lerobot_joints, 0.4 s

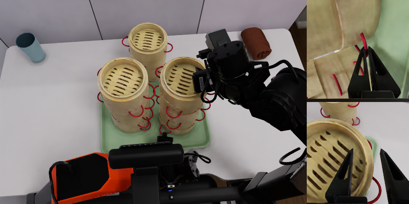R joints 41 92 -109 60 -19 16, 288 -163 295, 75 20 -63, 26 -97 1, 35. L joints -80 126 -72 8 58 34, 198 -51 34, 86 -13 -50, -48 12 -87, 4. Camera -31 -15 832, 41 -1 -91, -7 -100 -2
{"right_j1.pos": 41.5, "right_j2.pos": 92.3, "right_j3.pos": -109.3, "right_j4.pos": 60.3, "right_j5.pos": -19.3, "right_j6.pos": 15.8, "right_grip.pos": 38, "left_j1.pos": -80.1, "left_j2.pos": 125.9, "left_j3.pos": -71.9, "left_j4.pos": 8.3, "left_j5.pos": 58.4, "left_j6.pos": 33.9, "left_grip.pos": 4}

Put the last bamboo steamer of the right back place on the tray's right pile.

{"right_j1.pos": 47.2, "right_j2.pos": 86.9, "right_j3.pos": -112.0, "right_j4.pos": 65.1, "right_j5.pos": -27.8, "right_j6.pos": 19.5, "right_grip.pos": 41, "left_j1.pos": -80.7, "left_j2.pos": 125.5, "left_j3.pos": -73.0, "left_j4.pos": 11.1, "left_j5.pos": 58.6, "left_j6.pos": 32.1, "left_grip.pos": 22}
